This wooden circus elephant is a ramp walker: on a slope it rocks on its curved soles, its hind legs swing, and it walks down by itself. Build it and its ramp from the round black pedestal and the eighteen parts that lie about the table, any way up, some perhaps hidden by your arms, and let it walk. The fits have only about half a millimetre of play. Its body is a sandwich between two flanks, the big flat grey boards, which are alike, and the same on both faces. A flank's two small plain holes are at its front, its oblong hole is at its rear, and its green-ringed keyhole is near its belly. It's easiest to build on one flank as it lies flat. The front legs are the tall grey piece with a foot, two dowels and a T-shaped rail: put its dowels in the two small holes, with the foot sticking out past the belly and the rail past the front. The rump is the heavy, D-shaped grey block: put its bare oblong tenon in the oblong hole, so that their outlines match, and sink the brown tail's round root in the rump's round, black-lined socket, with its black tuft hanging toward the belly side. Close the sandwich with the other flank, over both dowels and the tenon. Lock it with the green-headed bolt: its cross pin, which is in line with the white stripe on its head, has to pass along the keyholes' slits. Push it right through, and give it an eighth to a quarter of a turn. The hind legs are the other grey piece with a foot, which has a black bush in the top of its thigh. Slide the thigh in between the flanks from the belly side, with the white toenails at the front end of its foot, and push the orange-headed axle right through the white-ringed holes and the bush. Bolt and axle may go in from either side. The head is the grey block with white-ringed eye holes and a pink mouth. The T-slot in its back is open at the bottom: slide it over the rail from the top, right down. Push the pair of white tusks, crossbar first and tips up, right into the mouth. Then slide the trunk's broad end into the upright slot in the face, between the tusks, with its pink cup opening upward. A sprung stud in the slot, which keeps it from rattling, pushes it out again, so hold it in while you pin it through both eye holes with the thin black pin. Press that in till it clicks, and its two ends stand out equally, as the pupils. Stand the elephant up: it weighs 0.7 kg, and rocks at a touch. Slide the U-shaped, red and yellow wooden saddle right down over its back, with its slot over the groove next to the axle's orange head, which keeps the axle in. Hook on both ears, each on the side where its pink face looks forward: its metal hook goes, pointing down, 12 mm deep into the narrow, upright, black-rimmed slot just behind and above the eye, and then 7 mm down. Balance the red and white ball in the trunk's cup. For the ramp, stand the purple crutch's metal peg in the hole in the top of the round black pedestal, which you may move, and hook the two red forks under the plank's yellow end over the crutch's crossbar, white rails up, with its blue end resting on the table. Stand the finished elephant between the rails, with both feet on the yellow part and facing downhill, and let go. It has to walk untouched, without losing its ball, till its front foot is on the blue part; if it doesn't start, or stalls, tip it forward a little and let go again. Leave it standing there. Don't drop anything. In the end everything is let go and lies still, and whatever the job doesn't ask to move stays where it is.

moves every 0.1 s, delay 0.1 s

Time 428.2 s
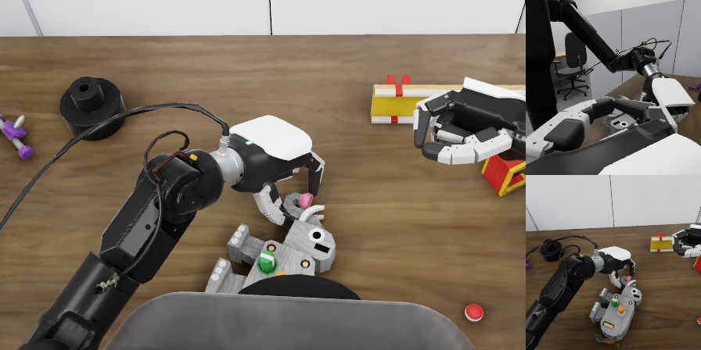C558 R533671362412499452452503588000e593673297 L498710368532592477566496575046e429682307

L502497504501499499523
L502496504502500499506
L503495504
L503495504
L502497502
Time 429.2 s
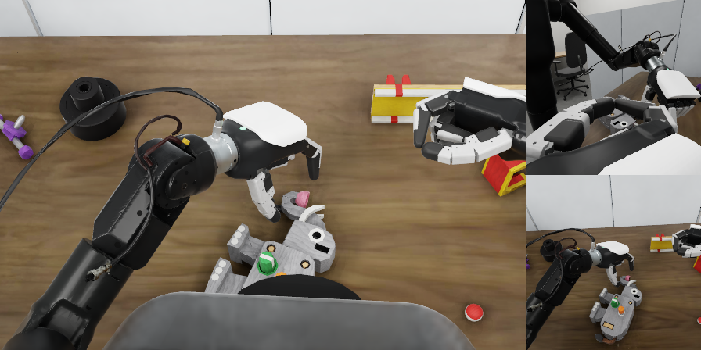C558 R533671362412499452452503588000e593673297 L495703370532592477566495575068e428679309

L496487505
L500497500
hold
hold
L504500508499492500460
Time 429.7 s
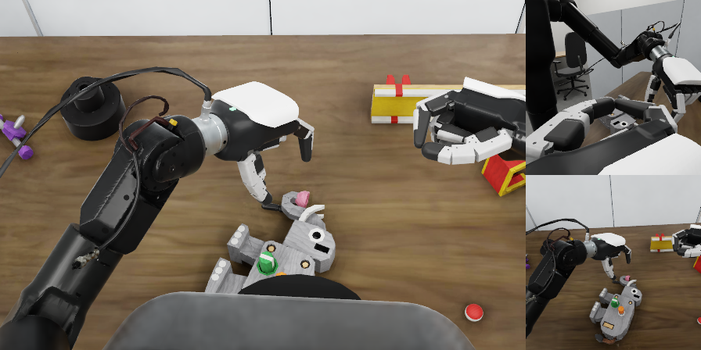C558 R533671362412499452452503588000e593673297 L494698373532592479566494575068e428676312

L507500517501484501460
L511501522502480501472
L515500522502481500495
L509504517499482498500
L500508512497482496500e531515490
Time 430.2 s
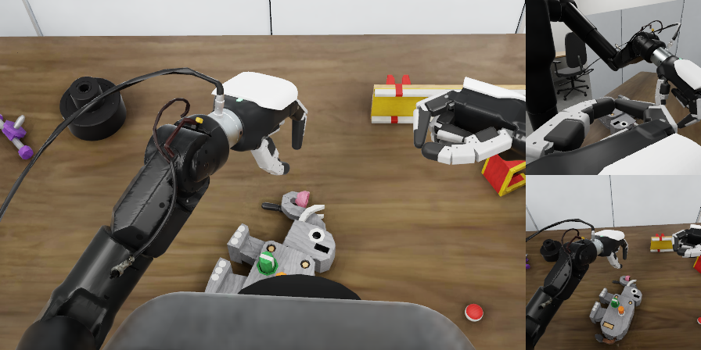C558 R533671362412499452452503588000e593673297 L496699381536593490542494590026e434678311

L487510496497487496500e519522479
L483513480495493494500
L480513475496497496500
L479510481498497497500
L485510485e507517478
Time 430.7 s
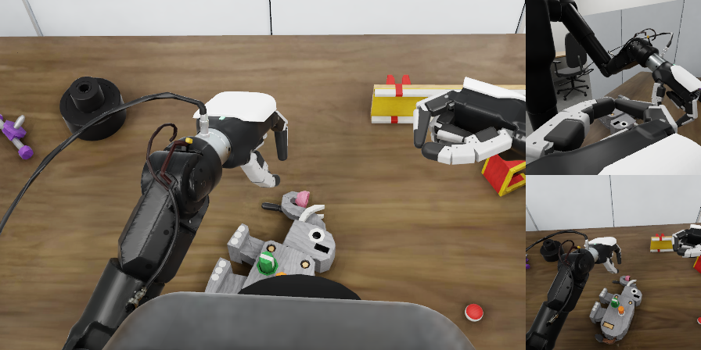C558 R533671362412499452452503588000e593673297 L490703378542590491528496596026e439686304

L490511488e514515480
L497510489
L499508490498500499500
L497506493
L496506494e507506491
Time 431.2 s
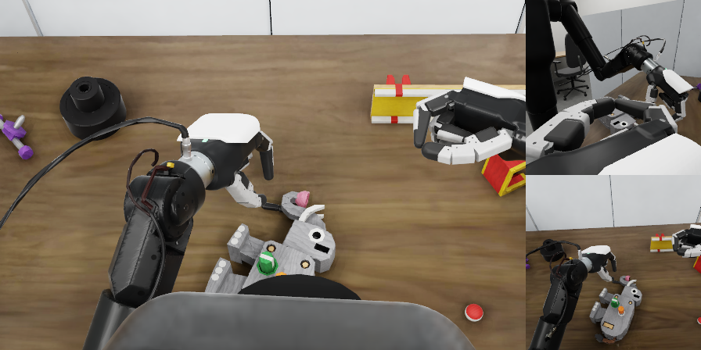C558 R533671362412499452452503588000e593673297 L486707373543590490526498597026e440691297

L496506495e508507490
L498506494
L498505495
L498503497
hold
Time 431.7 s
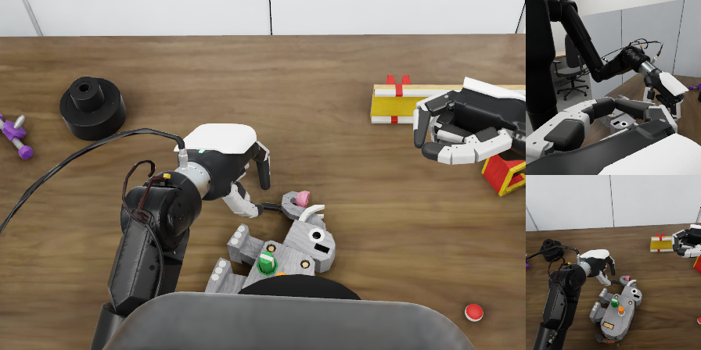C558 R533671362412499452452503588000e593673297 L484709371543590490526499597026e441693294

hold
hold
hold
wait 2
L504504499498500500500
L506507499497500500500
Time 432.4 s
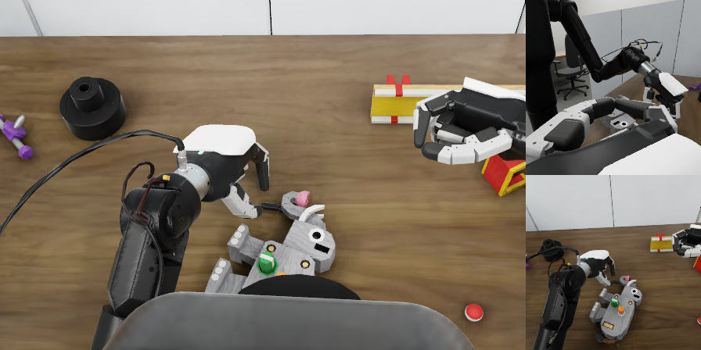C558 R533671362412499452452503588000e593673297 L484710371543590490526498597026e442693293

L507509499496500500500
L506508499497500501500
L505507500
L504507500498500500500
L503507500
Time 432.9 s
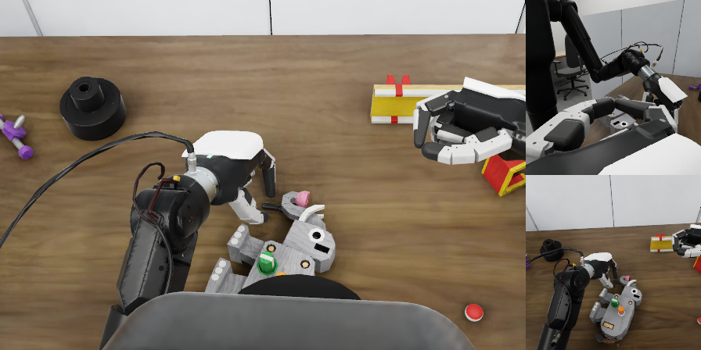C558 R533671362412499452452503588000e593673297 L486713370542590486526502597026e443693293

L502505500
L502505500
L502505500
L501504499
L501504499
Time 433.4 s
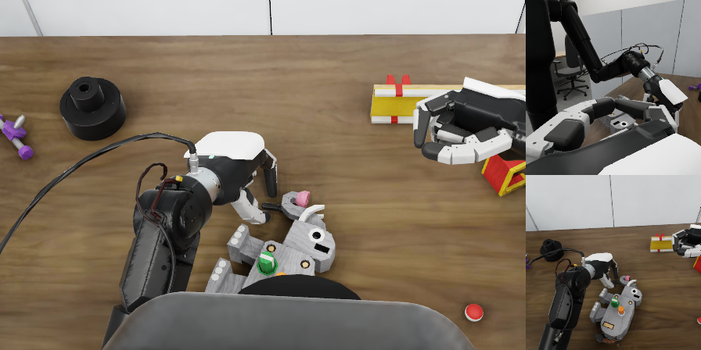C558 R533671362412499452452503588000e593673297 L487714371543589487525502597025e444693293

L501504498
L501504498
L501504498
L501503499
L501503499
L500503499
L500503499
L500503499
L500503499
L500503499
L500502498
L500503498
L500503498
L500502499
L499503498
L499505497
L499505497
L499504497
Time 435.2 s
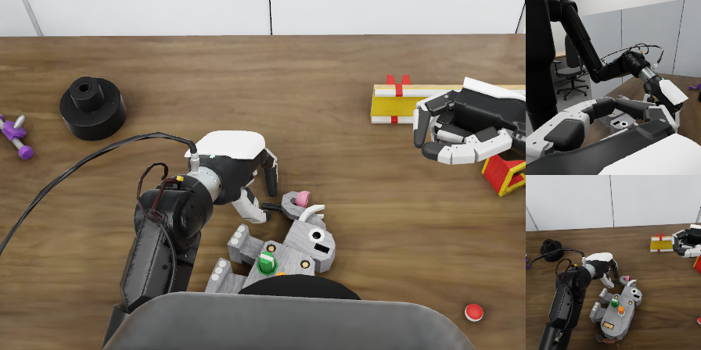C558 R533671362412499452452503588000e593673297 L487714371543589487525501597025e444693293

L499504497
L499504497
L499504497
L499504497
L499504497
L499504497
L499504497
L499504497
L499504497
L499504497
L499504497
L499503498
L499501498
L499503497498500501491
L499504497498500501491
L499504497498500501489
L499504498498500500494
L498503498499500500492
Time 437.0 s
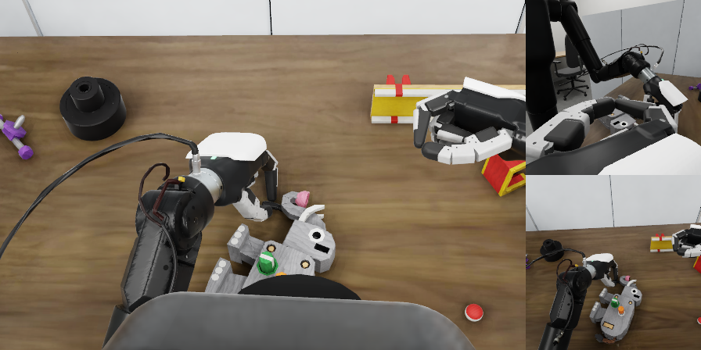C558 R533671362412499452452503588000e593673297 L487715371542590486526503597009e444693293

L498502499
L498502499
L499502499
L498502499
L498502499
L498502499
L499502499
L499502499
L499502499
L499502499
L499502499
L498502499
L498502499
L499502499
L499502499
L499502499
L499501499
R505497503502504494530 L490498502
R510493505504508487530 L481494505
R513492505507510484520 L482491520502506502498
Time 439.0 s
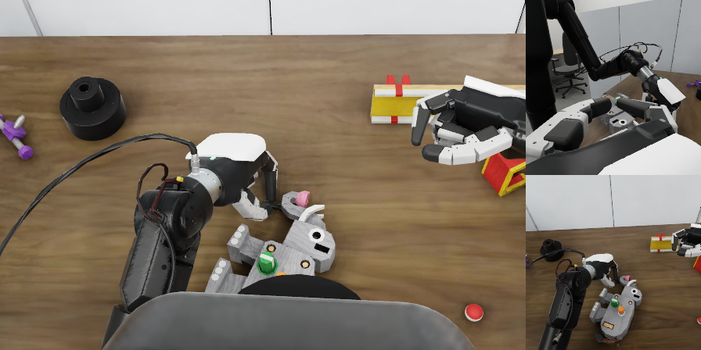C558 R534670364410507456457505590021e596671296 L486715370544589484527504596007e443692295

R513494503508509485505 L486487535505511504498
R508496501505505490500 L490487534506508504498
R507499501505505490500e515487494 L501485534506509504498
R509501503506507488500e517484493 L514482536507513503498
R508501502505505489500 L515483531506511503498
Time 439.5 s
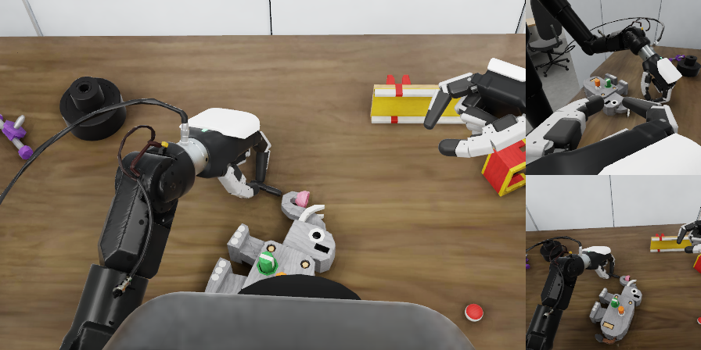C558 R539669366409527469468503595023e603666293 L484715380536591480542503591007e439685304

R507500501506505489500 L523483527506511503498
R507501503508506488500 L532484527507512502498
R506500501507504490500 L532484523506511501498
R507501501507504490500e512485495 L537484516506513502498e512470525
R508502503508505488500e513483495 L542484512507515502498e514469524
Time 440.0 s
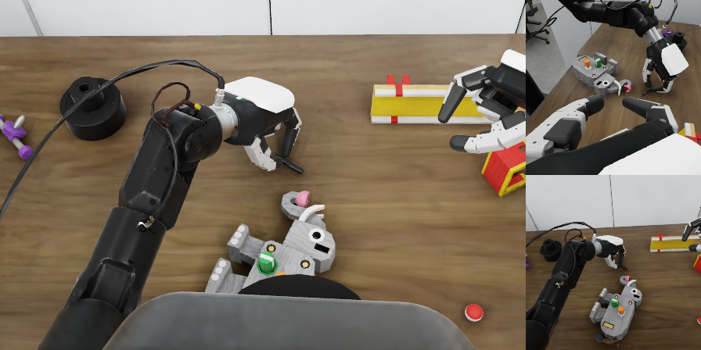C558 R543669367414548482478497597023e608660290 L495714389528593478558502581007e444673317

R507502502507504489500 L534485510507513503498
R505501501508504490500 L534485503507513503498
R506502501509504489500 L540486496507514502498
R505502500507503491500e508488496 L539487494507514501498
R505503500508503490500e508488496 L535486487507514501498e505492505
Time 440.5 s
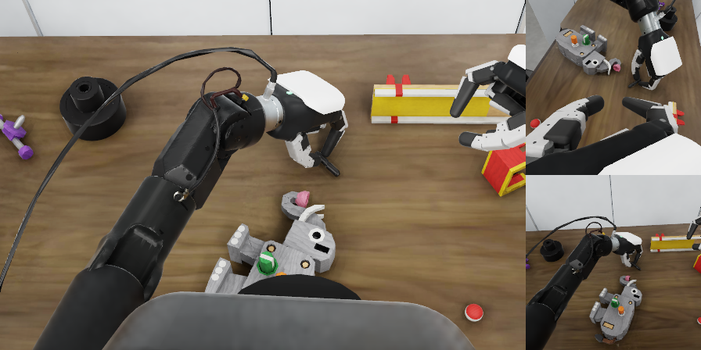C558 R546670369424564496484486598023e612656288 L510713387518596479574501567007e450666322

R507505501510503488500 L531487480507515502498e497497502
R504502500508502491500 L522489483507513503498
R503503499508502491500 L517490478506511501498
R504504500510502489500 L514491470505511501498
R503504499508501491500 L512492472505510500498e483505497
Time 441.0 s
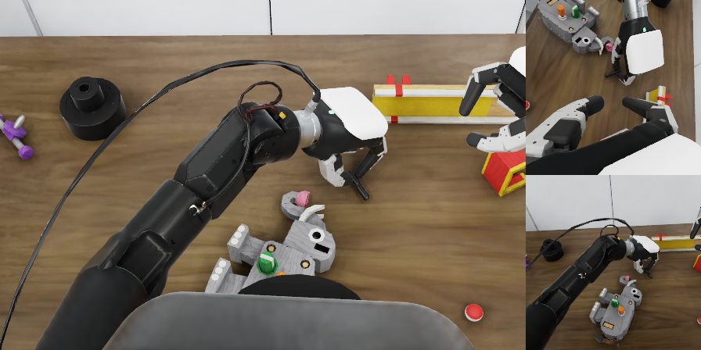C558 R549670371437577512484473595023e614653286 L518713375510598481586501552007e449667321

R504506498509501491500 L508492476504506499498e480503498
R505507499512501488500 L501494479504503500498
R504508498513500487500 L502493486503502499498
R503509497513500488500 L505493493502502498498
R501509496514499488500 L505491500503502499498
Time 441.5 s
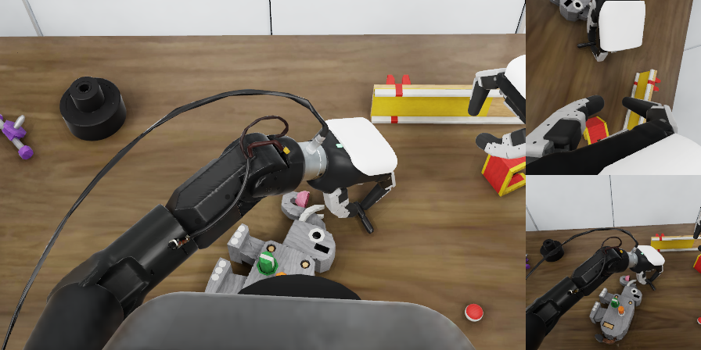C558 R552672371456584530478457587023e614656283 L518713366509598482588501547007e442670319

R500511495514498488500 L504491501503501499498e495491507
R500512494513496488500e495520486 L505491501e494490507
R500512494513496488500e494524485 L504492503503502499498
R499513494512496490500 L504493502
R499513494513495490500 L503495501
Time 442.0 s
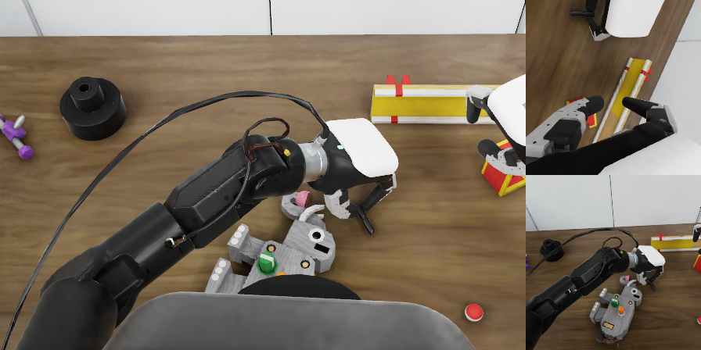C558 R552675370473582550461443572023e613662278 L518712366509598483588500547007e441669320

R498512494513494489500e495517485 L502496500
R498515492512493488500e494519484 L502497500
R497515492512493489500 L502498500e497492505
R498513493513493490500 Le496492505
R497513492512492489500 L498500501
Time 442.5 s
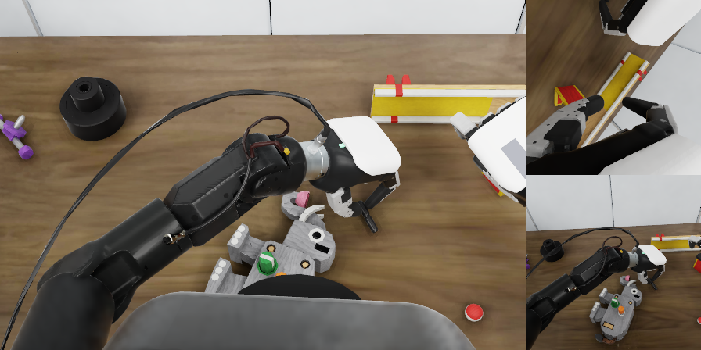C558 R551678368482572567440438550023e611667273 L519711366510598484589499546007e440668321

R495515490511491489500 L499501500
R494515490511490489500e498506493
R495515491511489488500e498505495
R495515491510489489500
R494513491510489489500
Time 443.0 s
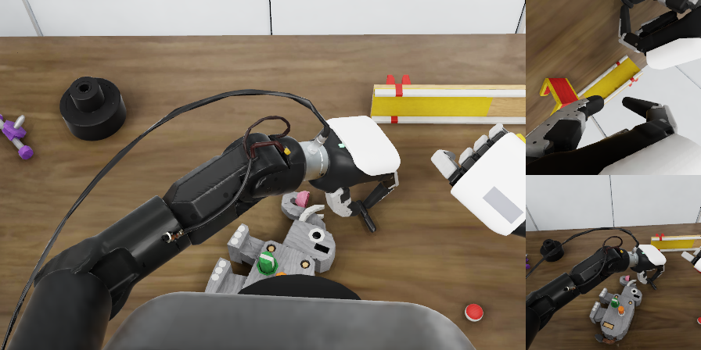C558 R548683364482560578421445525023e611668271 L519712366509598484589499546007e440667322

R492514490509488489500 Le498494504
R490514490509488489500 Le498493504
R491512490509487488500 L499500501
R490512490509486488500
R490512490508486488500
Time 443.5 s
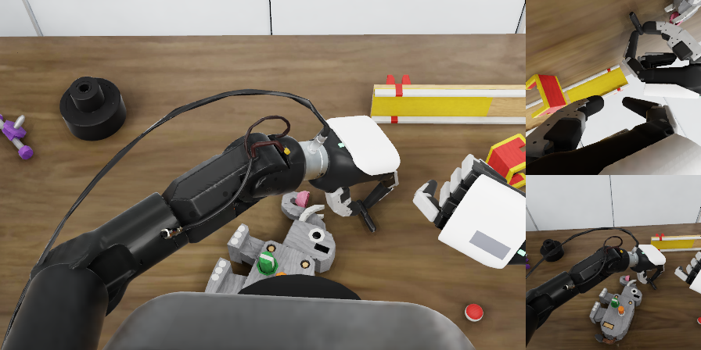C558 R542688359476552582409458500023e611668273 L519712367509598484589499547007e439666322

R489512490508486489500
R488512489507486488500
R488513489507486488500
R486513489506485488500
R486514489505484488500
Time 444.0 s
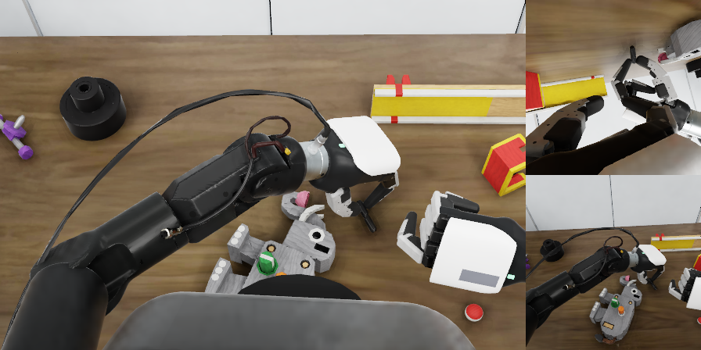C558 R536695353466548581406483470023e611665279 L519712366509598484589499546007e439665323

R486516489505484488500
R486517490505485489500
R490512494503491493500 Le498495503
R491508503501496497500 Le498494503
R492508508
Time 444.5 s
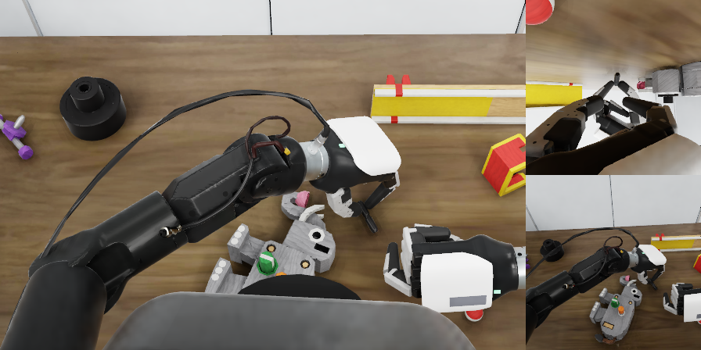C558 R531702350458549576412498452023e609664285 L519712366510598484589499546007e439665323

R492509509500499499500
R492508508
R494506507500499499500
R495505506e495497511
R495505505e496496510
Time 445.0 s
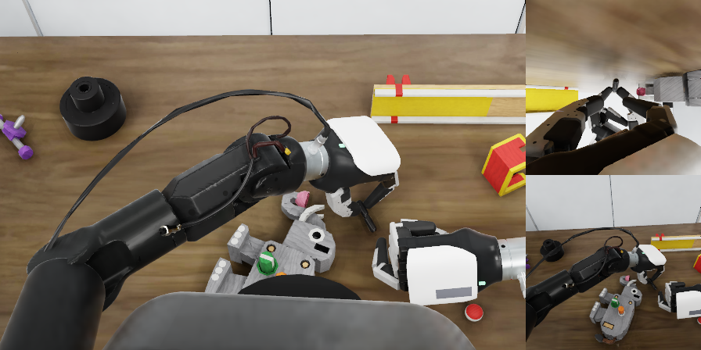C558 R528705353458550576413499451023e606666289 L519712366509598484589499546007e439664323

R495505505501499499500
R495505506
R497502505
R498501503
hold
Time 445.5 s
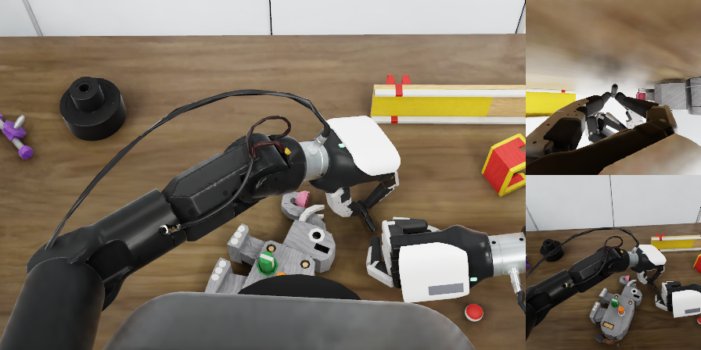C558 R527707355458550575413500451023e604665292 L519712366510598484589499546007e439664323

hold
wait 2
R496504506
R493507510500502500500
R492508511
R493506509
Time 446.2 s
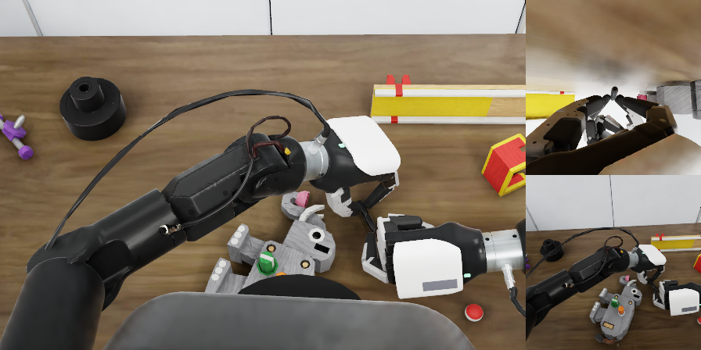C558 R525709357458550576413500451023e602666293 L519712366510598484589499546007e439664323

R495504507500501500500
R496503506
R496504506500502500500
R496504507
R496504506e496497507
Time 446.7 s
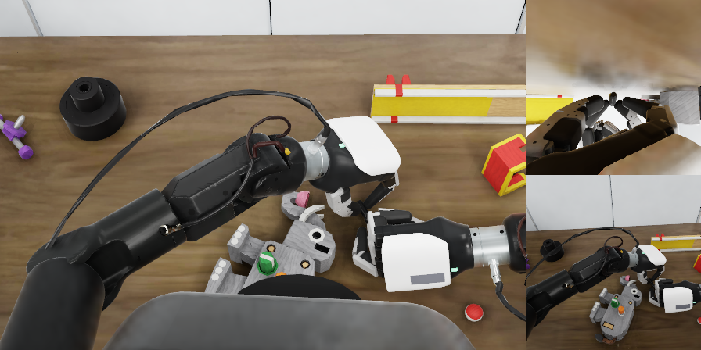C558 R522711360459550576412500453023e599668296 L519712366510598484589499546007e439664323

R497504506e496497508
R498503504500501499488
R499500503500501500488
hold
hold
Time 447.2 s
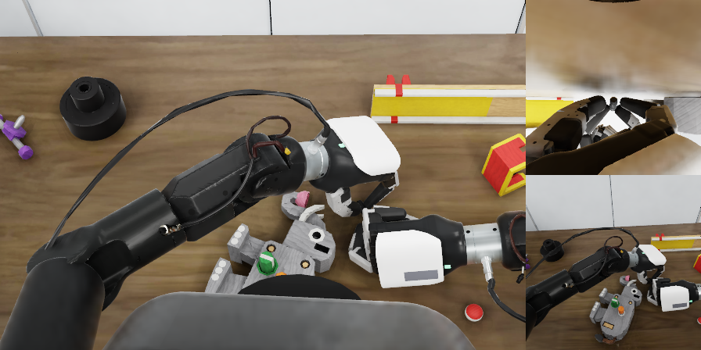C558 R522712362460550577411501454018e597668298 L519712366510598484589499546007e439664323

hold
hold
R500500500500500500493
R500500500500500500493
hold
hold
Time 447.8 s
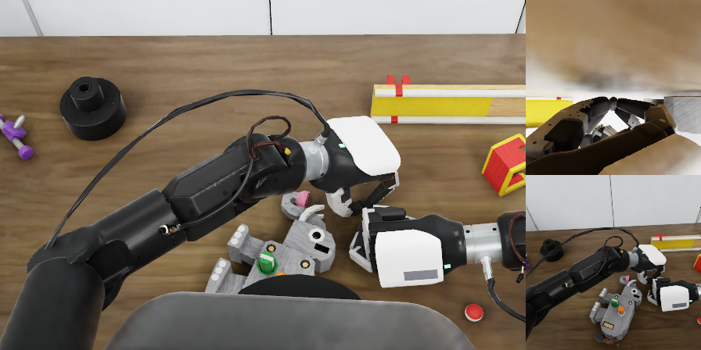C558 R522712362460550577411501454008e597668298 L519711366510598484589499546007e439664323

hold
hold
R500500500500500500496
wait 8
L500500501500500500527
L499500501500499501527
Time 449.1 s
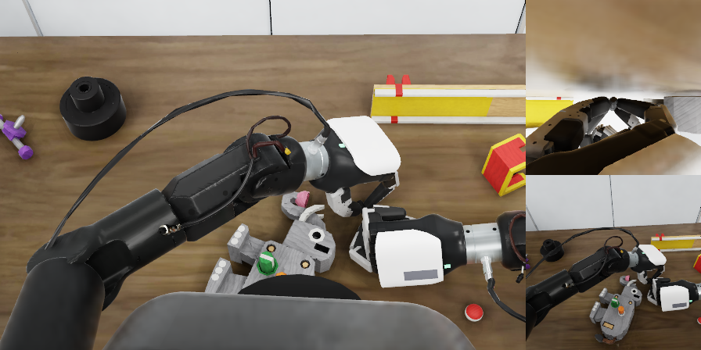C558 R522712362460550577411501454008e597668298 L519711366510598484589499546008e439664323

L500500500500500500514
L500500499500500500505
hold
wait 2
L499492501
L499484503
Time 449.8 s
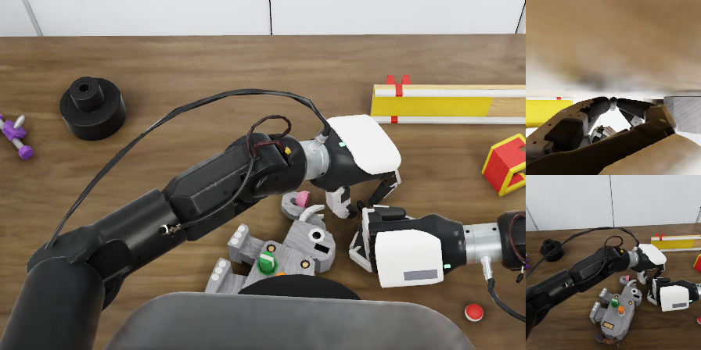C558 R522712362460550577411501454008e597668298 L519711366509598484588499547020e438663324

L498472506
L498463509
L499473508
L500487505
L500497501
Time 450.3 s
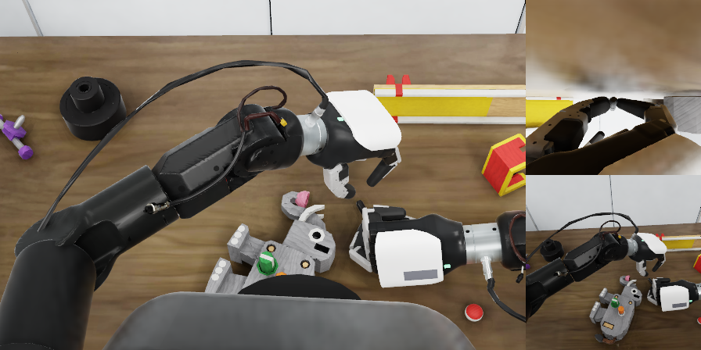C558 R522712362460550577411501454008e597668298 L518700369509598485589499546020e437658326

hold
hold
R500491500499501500498 L486497504499496500500
R500481500 L472493508499492500500
R499474499498500500498 L462491511500490500500
R501482500 L472494508500493500500
